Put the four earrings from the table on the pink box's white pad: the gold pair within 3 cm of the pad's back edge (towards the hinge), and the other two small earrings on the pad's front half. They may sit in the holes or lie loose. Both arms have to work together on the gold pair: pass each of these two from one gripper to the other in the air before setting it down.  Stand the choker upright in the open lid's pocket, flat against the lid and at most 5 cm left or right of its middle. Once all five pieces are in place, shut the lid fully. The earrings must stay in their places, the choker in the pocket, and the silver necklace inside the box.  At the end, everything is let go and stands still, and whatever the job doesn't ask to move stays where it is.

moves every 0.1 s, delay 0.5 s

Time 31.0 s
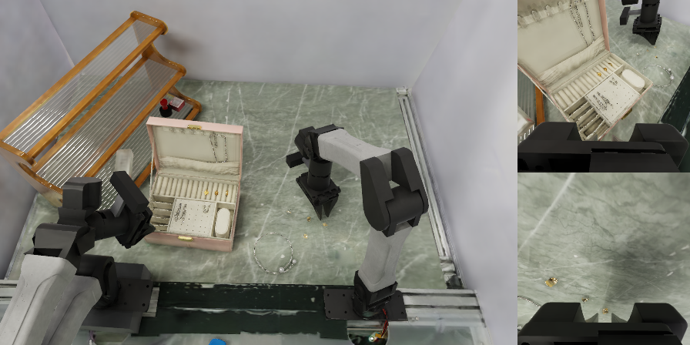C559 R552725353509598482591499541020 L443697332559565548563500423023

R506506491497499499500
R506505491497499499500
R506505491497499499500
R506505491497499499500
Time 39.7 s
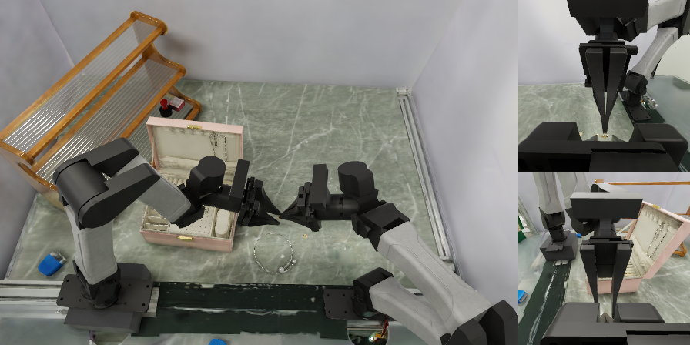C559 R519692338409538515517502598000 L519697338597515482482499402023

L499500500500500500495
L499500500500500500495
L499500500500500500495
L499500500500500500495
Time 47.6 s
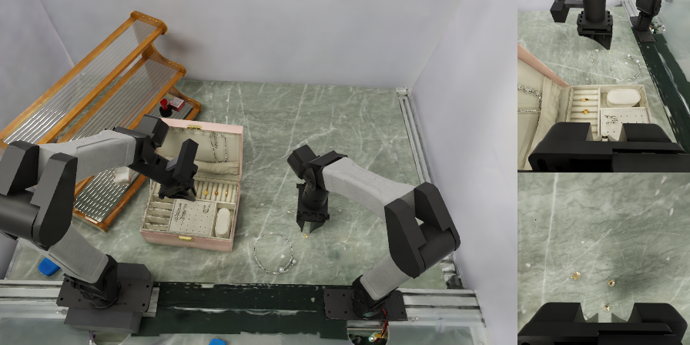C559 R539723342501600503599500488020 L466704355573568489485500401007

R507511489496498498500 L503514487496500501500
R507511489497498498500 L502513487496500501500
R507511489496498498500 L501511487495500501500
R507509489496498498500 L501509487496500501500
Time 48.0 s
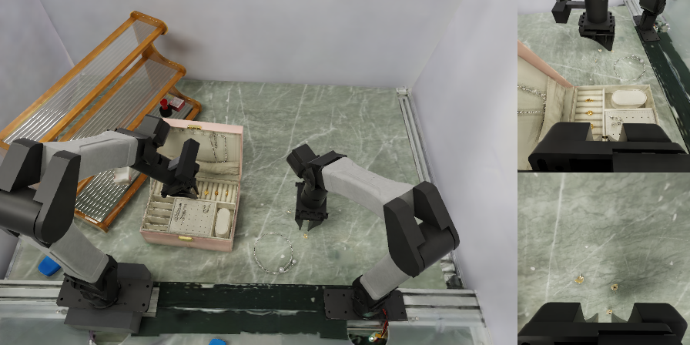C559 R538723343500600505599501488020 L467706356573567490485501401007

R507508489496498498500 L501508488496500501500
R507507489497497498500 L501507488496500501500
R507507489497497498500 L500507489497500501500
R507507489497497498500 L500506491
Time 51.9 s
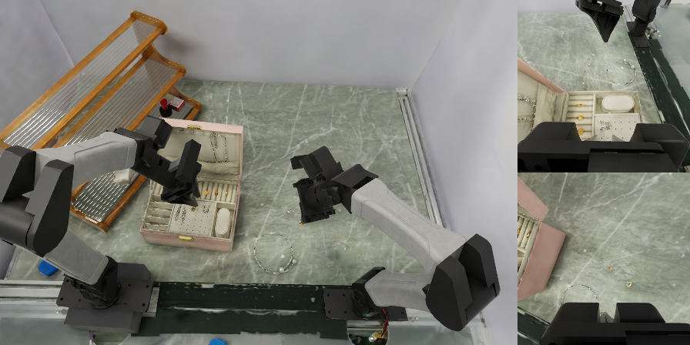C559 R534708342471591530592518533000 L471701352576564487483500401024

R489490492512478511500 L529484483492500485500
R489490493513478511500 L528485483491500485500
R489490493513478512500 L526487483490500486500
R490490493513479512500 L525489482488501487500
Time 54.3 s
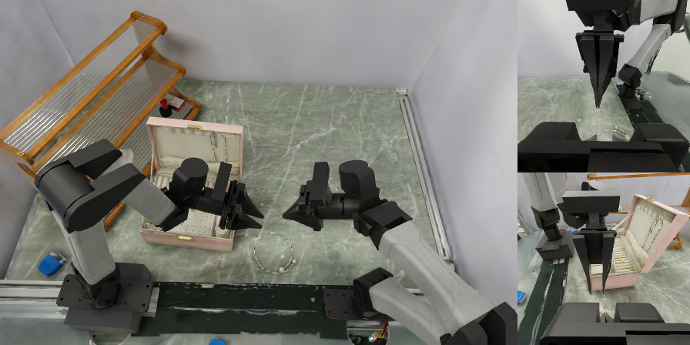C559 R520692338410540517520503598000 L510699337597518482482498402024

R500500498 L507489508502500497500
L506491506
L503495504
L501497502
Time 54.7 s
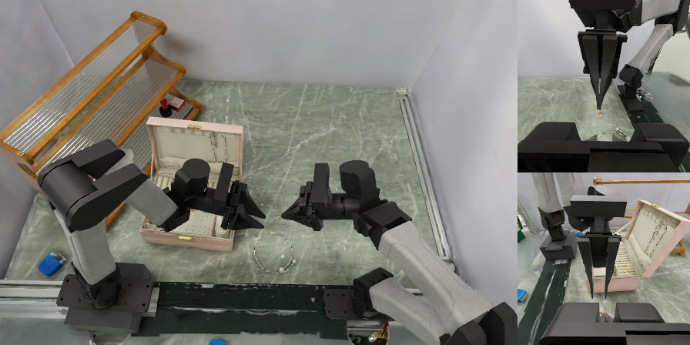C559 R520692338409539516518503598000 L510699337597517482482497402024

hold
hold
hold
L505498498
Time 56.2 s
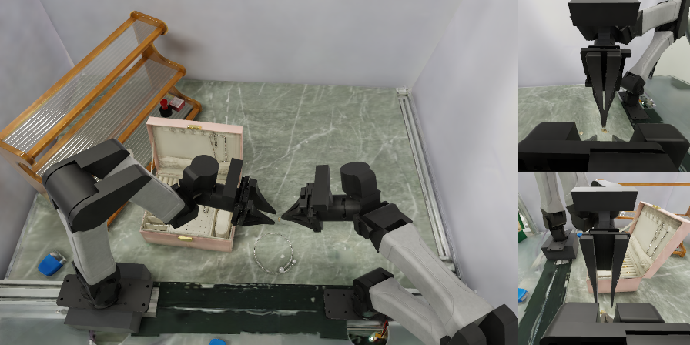C559 R520692337409538515517502599000 L517695338597514482481501402024

L501502500
hold
hold
hold
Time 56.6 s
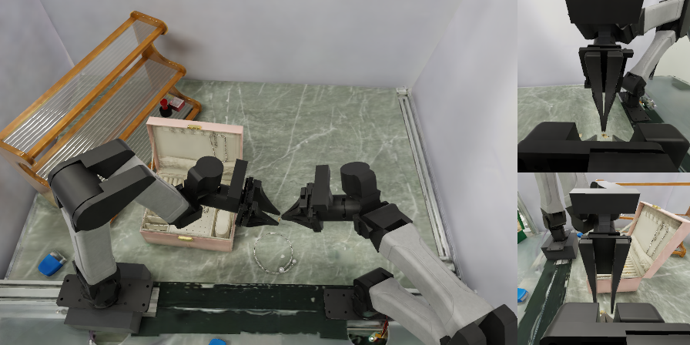C559 R520692337409538515517502599000 L519696337597515482481500402024

hold
L500501500499500501495
L500501500499500501495
L500501500499500501495
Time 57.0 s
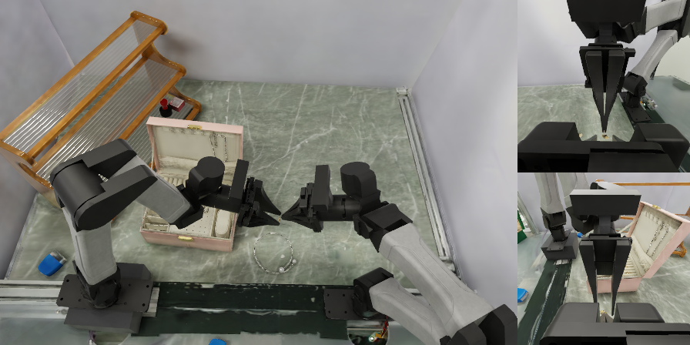C559 R520692337409538515517502599000 L519696337597515482482500402024

L500499501500500500495
L500499500500500500495
L500499501500500500495
L500499501500500500495
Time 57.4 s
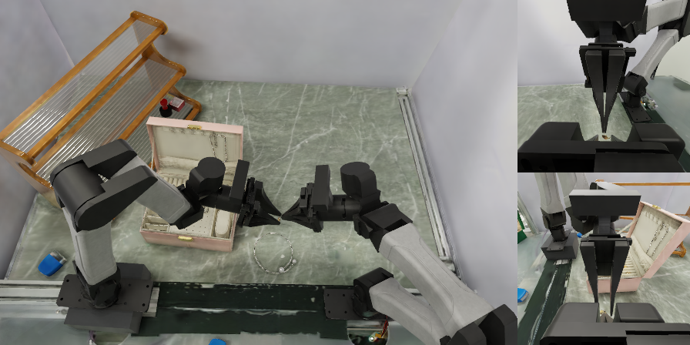C559 R520692337409538515517502599000 L519696337597516482482499402016

L500499501500500500495
L500499501501500499495
L500499500501500499495
L500499500501500500508
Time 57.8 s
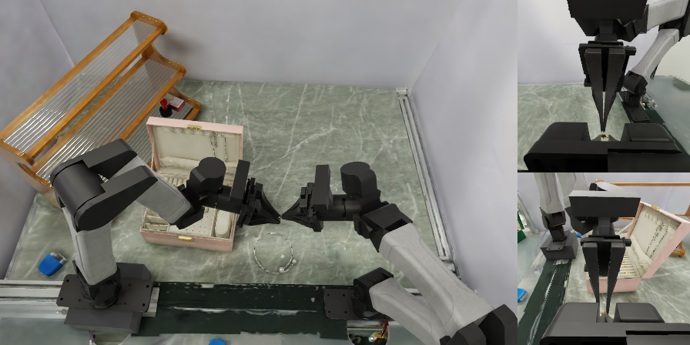C559 R520692337409538515517501598000 L519696337597516482482499402009

hold
hold
hold
L500499500500500499514
L500499500500500500511
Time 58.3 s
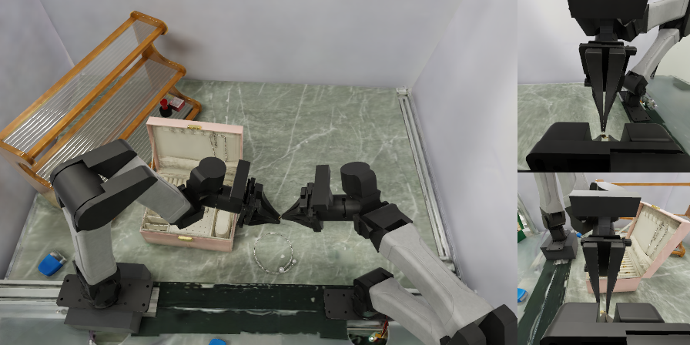C559 R520692337409538516517501598000 L519696337597516482482499402009

L500499500500500500505
hold
hold
hold
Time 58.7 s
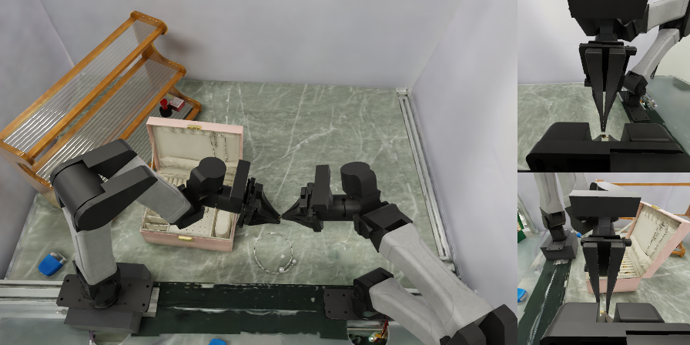C559 R520692337409538516517501598000 L519696337597516482482499402014

hold
L500498500
L500497501
L500495501
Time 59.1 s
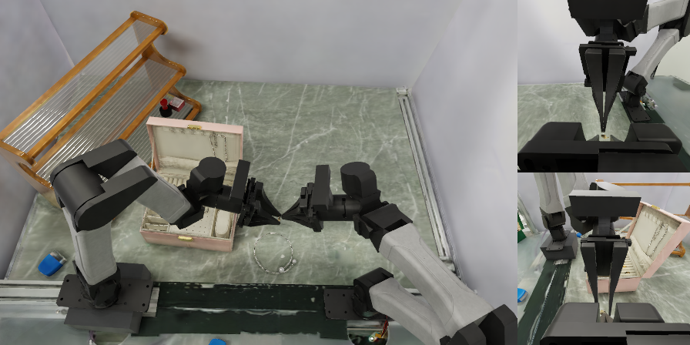C559 R520692337409538516517501598000 L519696337597516482482499402018

L501493501
L501493501
L501493501
L501495500
L501495500
L500495500
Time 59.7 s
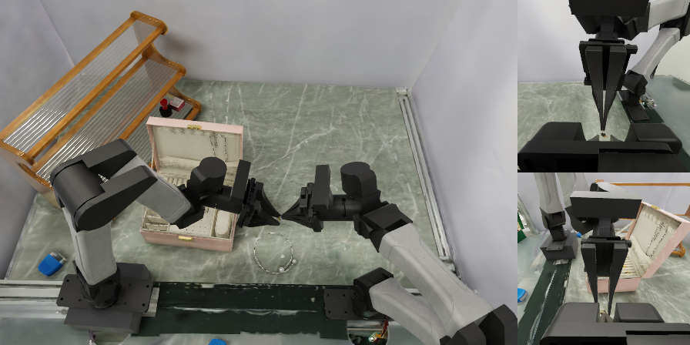C559 R520692337409538515517501598000 L519697337597517482482497402018

L500496501
L500498500
hold
hold
hold
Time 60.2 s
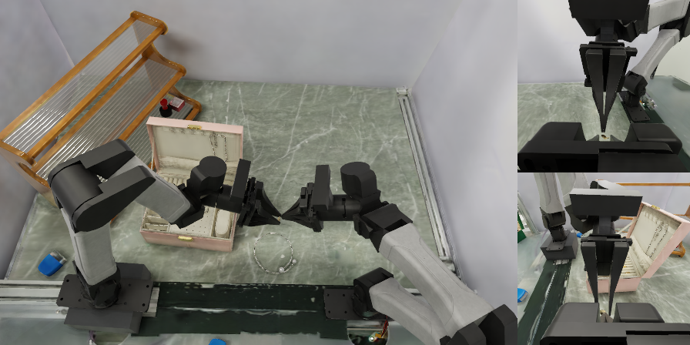C559 R520692337409538515517501598000 L519695337597516482482498402018

L500500499
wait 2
L500500499500500500495
L500500499500500500495
L500500499500500500495
L500500500500500500495
L500500500500500500495
L500500500500500500495
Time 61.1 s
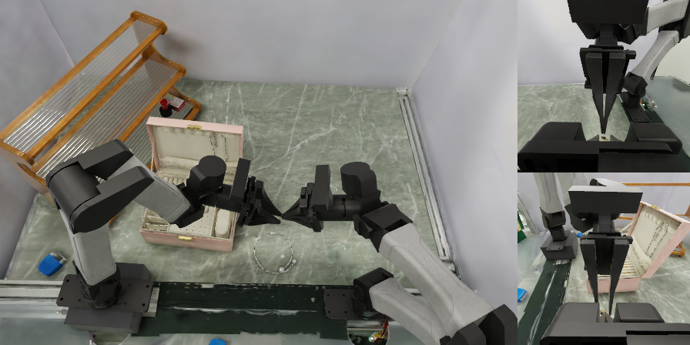C559 R520692337409538515517501598000 L520695337597516482482499402017

L500500500500500500495
L500500500500500500495
L500500500500500500508
hold
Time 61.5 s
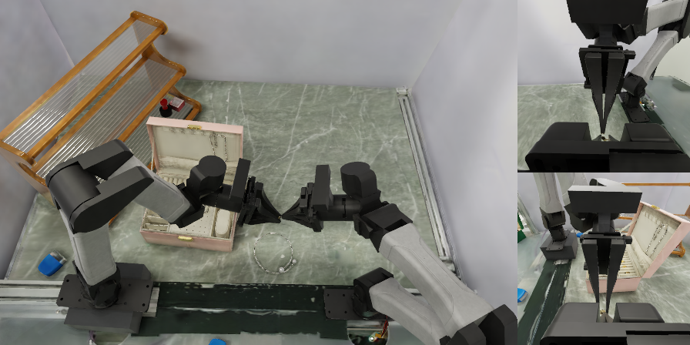C559 R520692337409538516517501598000 L520695337597516482482499402009

hold
hold
R500500500500500500514
R500500500500500500507
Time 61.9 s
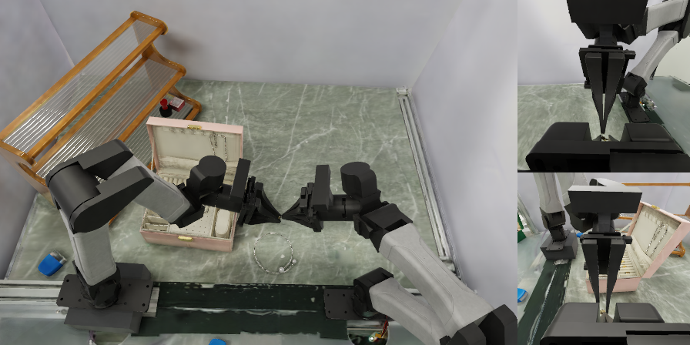C559 R520692337409538516517501598000 L520695337597516482482499402009

hold
hold
R500500500500500500506
hold
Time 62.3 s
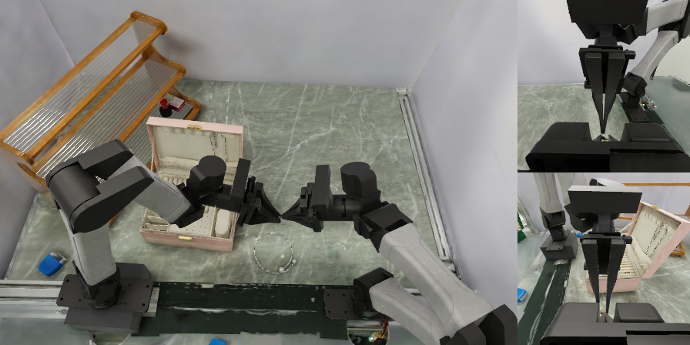C559 R520692337409538516517501598007 L520695337597516482482499402009

hold
hold
R501499500
R503499500
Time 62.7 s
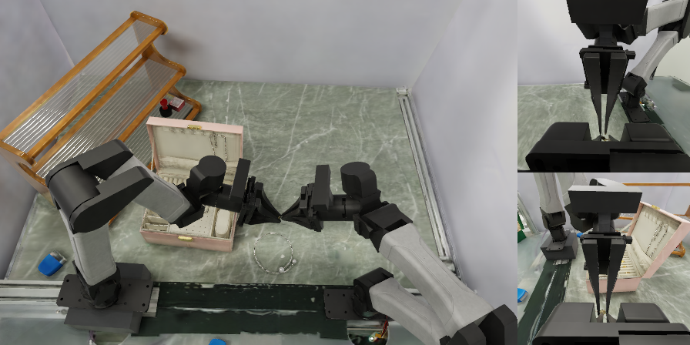C559 R520692337409538515517501598005 L520695337597516482482499402009

R505497499
R508495500
R514491501501501499523 L496500500
R519487502502502499523 L493500501
R516488508501506496511 L487500501
R511491513500509494500 L482501500
R508498515497513491500 L473505501499500504500
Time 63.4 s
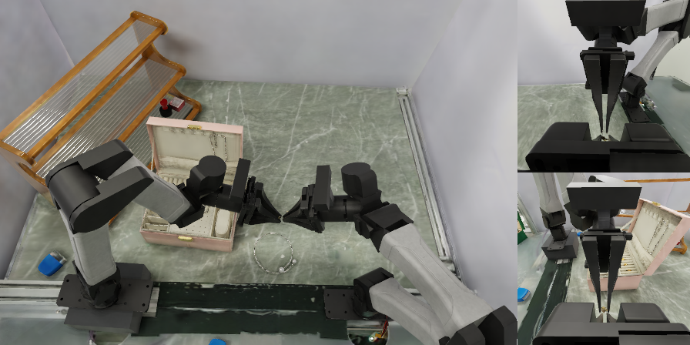C559 R521693336409540515518505598005 L520695337597516482482499402009

R509505517493518488500 L469508500499501506500
R510508517490521487500 L466508501501502507500
R510509517488522486500 L466508503502502508500
R511510518488523486500 L466509503503503508500
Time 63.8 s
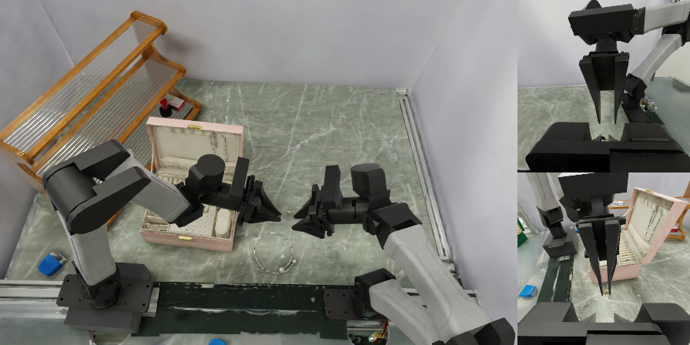C559 R527693335412544516523511597028 L518693338597514483483500402009

R511509518489523486500 L467508504505503507500
R511508518489523486500 L468506506506503507500
R510507518489522486500 L470503508507503506500
R510507518490522486500 L473500512508503505500
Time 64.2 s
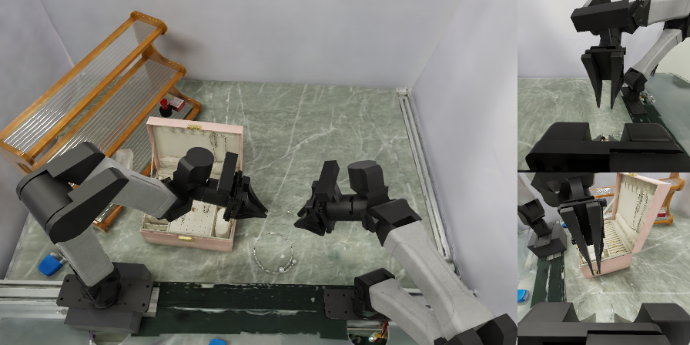C559 R529697338421557523539518590028 L508694340596524484485495401009

R510507517490522486500 L475497516509503505500
R510507517490523486500 L475497516510504505500
R509507517491522486500 L474498517510504505500
R509507517491522486500 L474499517510503505500
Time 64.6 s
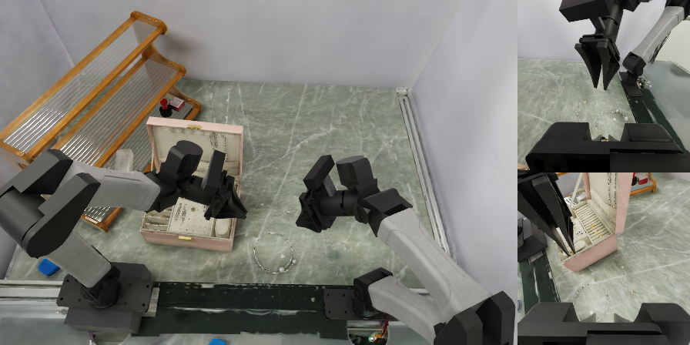C559 R532702340435571527559524577028 L496699340592536483486490401009

R509507517491522486500 L474499518510503505500
R509508517491522486500 L473500518510503506500
R508508517491521486500 L472502519510502507500
R508508517491521487500 L471504519510502508500
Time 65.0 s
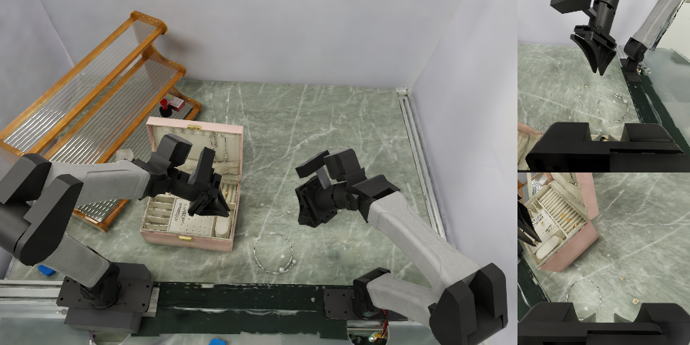C559 R535706343452584526576524561028 L486700343587546483486489402009

R507507517492521487500 L470506518508502509500
R504503514496515491500 L480506515507502507500
R505504515496515490500 L482508514506502506500
R505504514495515490500 L481509510503501507500
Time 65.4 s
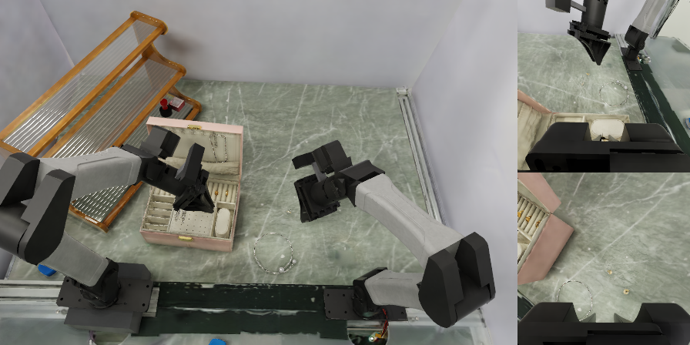C559 R538711345470593520589520541028 L476700346583553483486491401009

R504504515496514491500 L482510508501500506500
R505506514496514491500 L485508509501501505500
R505505514496513491500 L487508507500501505500
R505506514496513492500 L488507507500500504500
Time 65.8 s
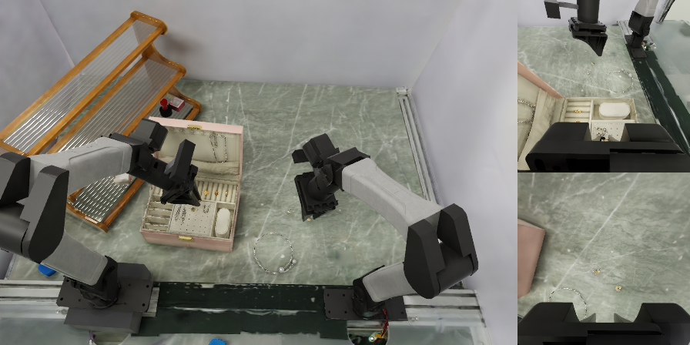C559 R540714347483598513596514525028 L469700349579560486485498401009

R504507513498510493500 L490507506500500503500
R503506512500508495500 L491507504
R503506511501506496500 L493506504499500502500
R503507511501505497500 L494506503
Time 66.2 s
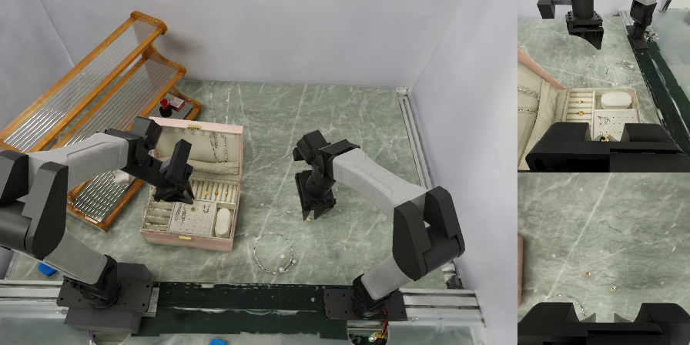C559 R541716348493600505599506512028 L464701351575565487484498401009

R502505511502504497500 L495505503
R502503510502503498500 L496505502497499502500
R501502510503502498500 L497505502497499502500
R501501510503502498500 L497505502
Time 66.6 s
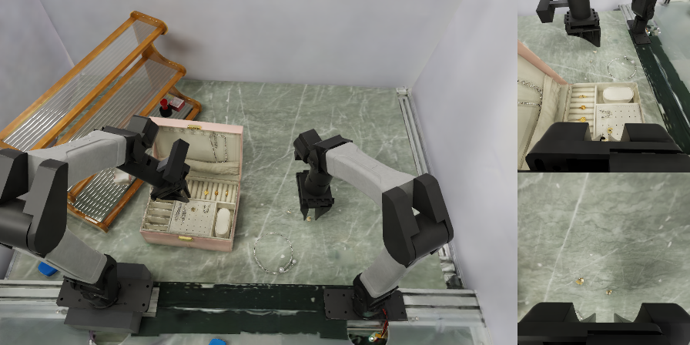C559 R542719349498600500600502505028 L462702352574566488484499401009

R501501510502502498500 L497506501497499501500
R501501509502502498500 L498505500
R501500508 L499502501
R500499507
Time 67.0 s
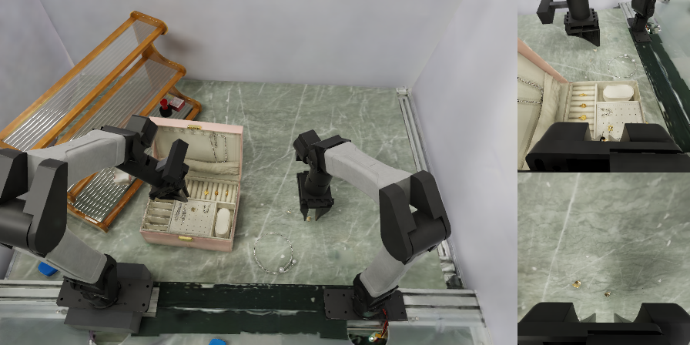C559 R542720349499600500600501502028 L461702353573567488484500401009

R500499505
R500500502
hold
hold
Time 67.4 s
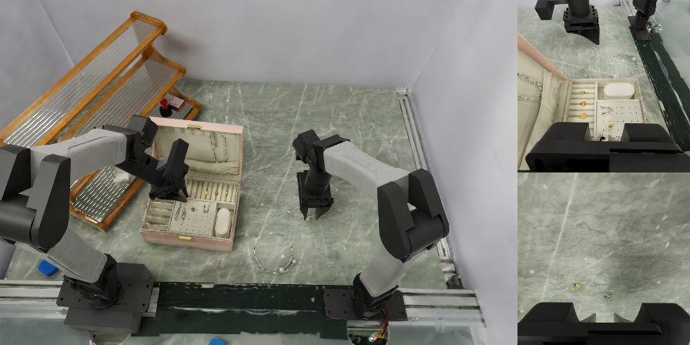C559 R543721350501600500600499501028 L461703353573568487485498401009

hold
R500505501 L501502500
R501510502 L502505500
R502514502 L502507500
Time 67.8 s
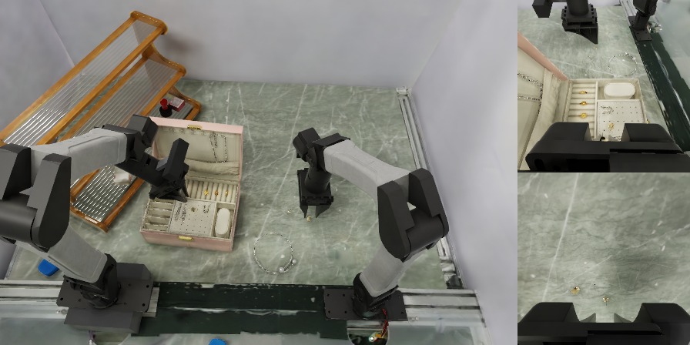C559 R543720351501600502600499501028 L461703353573568487485498401009

R504515499 L503509499
R505512495497499499500 L503508497
R506512491497498499500 L503510494
R506513490497498499500 L503512492
R506514488496498499500 L503514491
R506513488496498498500 L503516488496501501500
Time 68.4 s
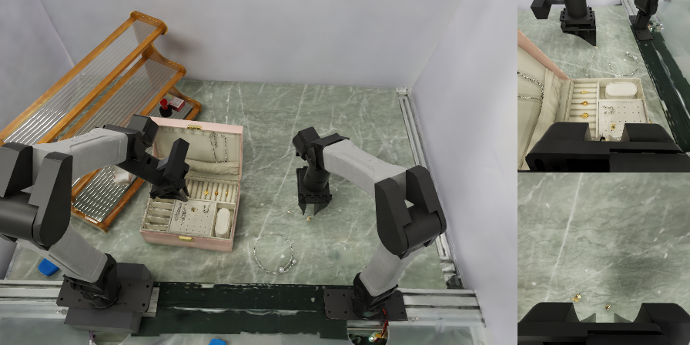C559 R542723355500600505600500499028 L461704354573568488485499401009

R505512488496498498500 L504516487496501501500
R505511488496498498500 L504515487496501501500
R505511488496498498500 L503512487496501501500
R505510488496498498500 L502510487496501501500
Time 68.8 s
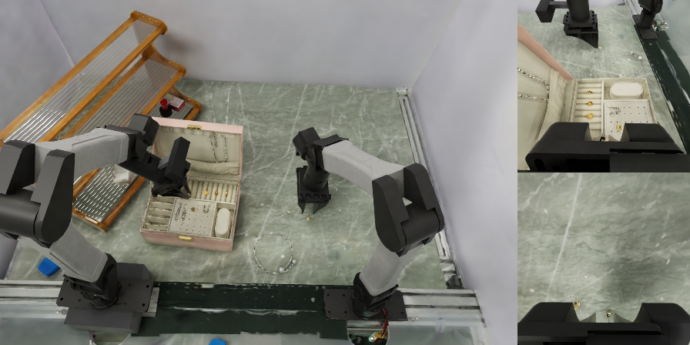C559 R542725356500600506600500499028 L462705356573567490486501401009

R505509488496498498500 L501508488497501500500
R505508488496498499500 L501508488
R505507488496498499500 L501508488
R505507487496497499500 L502506490
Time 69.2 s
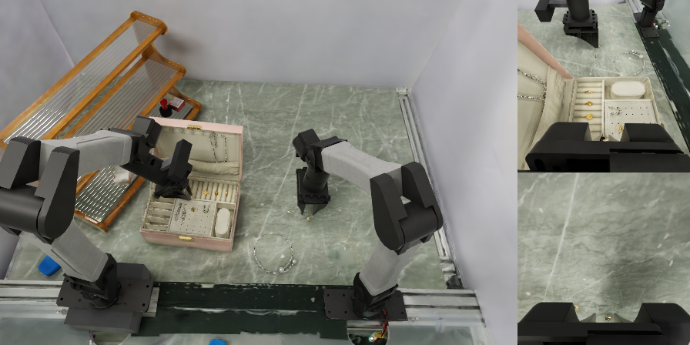C559 R542726356500600505600500499028 L463707356573567490486500401009

R505507487496497499500 L502502495
R504505490497498499500 L501501498
R502502495 L501500498
R500501498 L501500498
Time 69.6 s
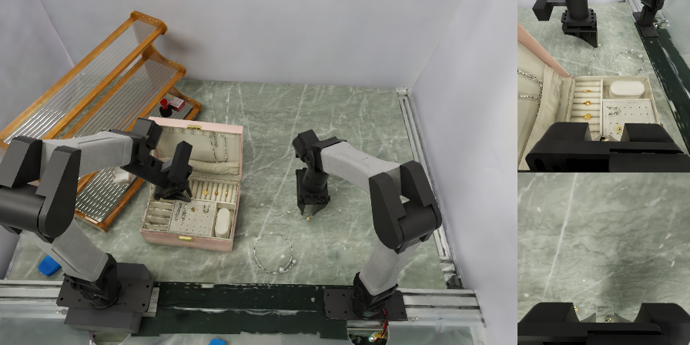C559 R542727356500600505600500499028 L462709354573568488485498401009

L501500498
L501500498
L501500498
R500500499500500500495 L501500498500500500514
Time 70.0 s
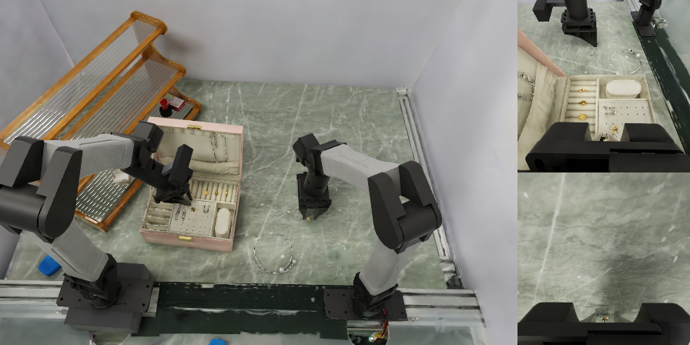C559 R543729353501600502600499500028 L463709354573568488485498401009

R500500500500500500495 L501500498500500500508
R500500500500500500495
R500499500500500500495
R500499500500500500495
R500499501500500500495
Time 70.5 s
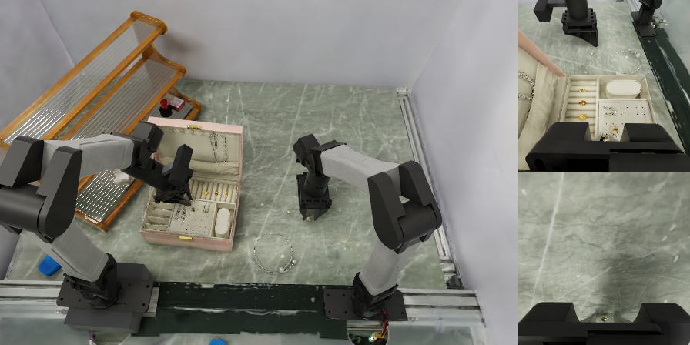C559 R543729353501600502600499500023 L463709353573567488486497401013

R500499501500500500495
R500499501500500500495
R500499501500500500495
R499499501500500500495
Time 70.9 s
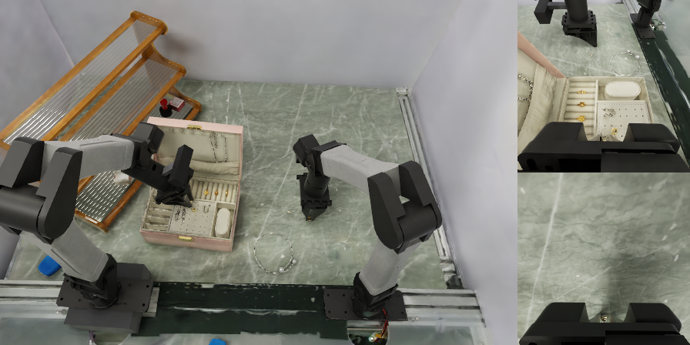C559 R544729353501600502600499500012 L463709353573567487485497401016

R499499501500500500495
R499499501500500500495
R499499501500500500507
R499500501
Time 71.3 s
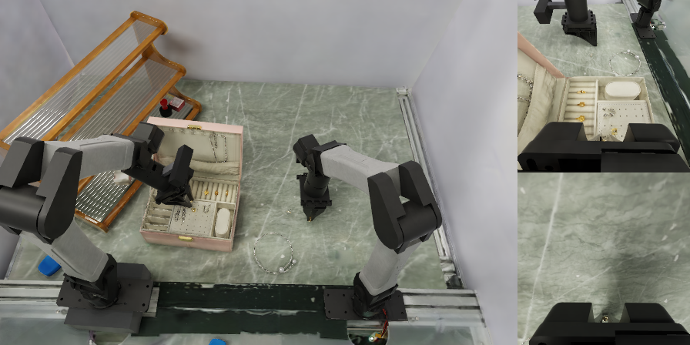C559 R544729353501600502600499501007 L463709353573567487485497401016

hold
hold
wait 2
L499498501
L499496501
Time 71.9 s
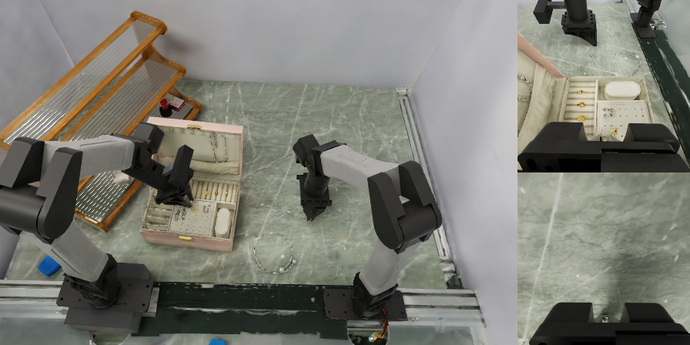C559 R544729353501600502600499501007 L463709353573567487485497401016

L499493502
L500491504
L501489505
L502486507
L503481508
L505475511503499497500
L507475511505499501500
